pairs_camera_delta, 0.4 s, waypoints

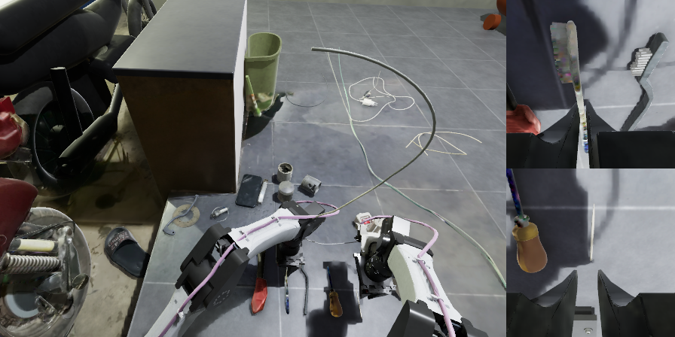R 303 338 717, -3 58 81, 100 4 0, 19. L 100 309 796, -1 66 75, 100 5 -3, 6. Camera 821, 3 -68 -74

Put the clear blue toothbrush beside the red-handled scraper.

R: position x=+0 y=+0 z=+0 grip=+1 | L: position x=-4 y=+10 z=+10 rotation rx=-1.0 ry=-1.0 rz=+0.9 grip=+17
